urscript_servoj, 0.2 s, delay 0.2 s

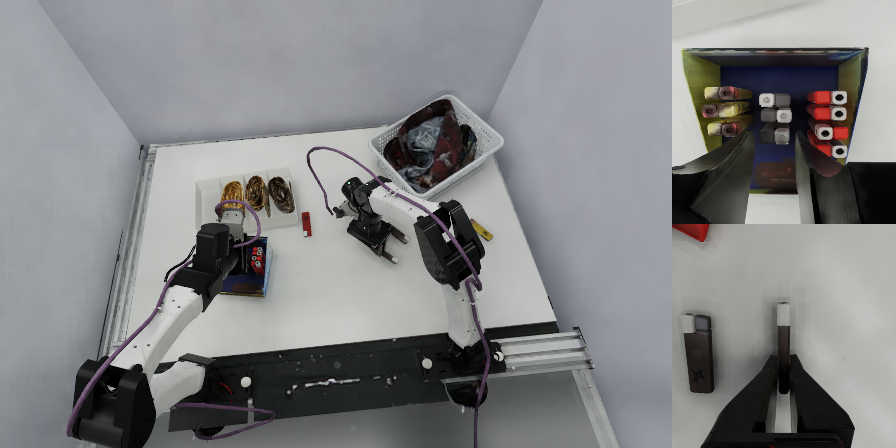R joints 29 120 87 -58 -1 -19, 313 -145 20, -2 0 -100, -74 67 2, 10. L joints -18 66 36 -14 -6 -6, 296 226 96, 72 -12 -69, -16 -99 0, 31. Camera -128 -1 987, 48 -3 -87, -9 -100 -2
servoj([0.5003, 2.0926, 1.5187, -1.0111, -0.0132, -0.3319]) # right
rq_move(228) # right
servoj([-0.3161, 1.1541, 0.6343, -0.2450, -0.1073, -0.1052]) # left
rq_move(170) # left

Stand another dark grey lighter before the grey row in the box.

servoj([0.4962, 2.0003, 1.6521, -1.1518, -0.1301, 0.0673]) # right
rq_move(255) # right
servoj([-0.3170, 1.0224, 0.6317, -0.2417, -0.1089, -0.1047]) # left
rq_move(173) # left
